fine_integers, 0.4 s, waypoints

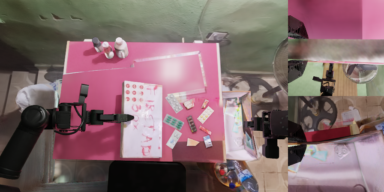R 396 -472 -81, 7 -11 -99, 1 99 -11, 5. L 385 82 70, 7 -92 -40, 1 -40 92, 35. Camera 302 16 873, 22 2 -98, 4 -100 -1
39604,-47194,-8097,161,30686,-1650,544,38508,8188,6969,19791,511,590,3534

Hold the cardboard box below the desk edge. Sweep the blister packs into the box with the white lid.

39568,-46495,-8158,138,30710,-1646,0,38507,8170,6970,19790,512,591,2947
